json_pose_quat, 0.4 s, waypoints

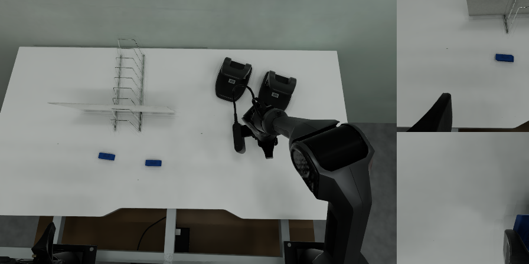R 335 -241 41, -1 -32 -95, 100 3 -2, 18. L 88 309 302, 78 3 -62, -1 -100 -6, 100. Camera 105 -23 829, 31 0 -95, -1 -100 0
{"right": {"position": [0.335, -0.241, 0.041], "rotation": [0.110, 0.687, 0.708, -0.123], "gripper": 0.018}, "left": {"position": [0.088, 0.309, 0.302], "rotation": [0.023, -0.901, 0.018, -0.434], "gripper": 0.100}}

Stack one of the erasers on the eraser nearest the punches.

{"right": {"position": [0.379, -0.270, 0.044], "rotation": [0.141, 0.568, 0.805, -0.101], "gripper": 0.004}}
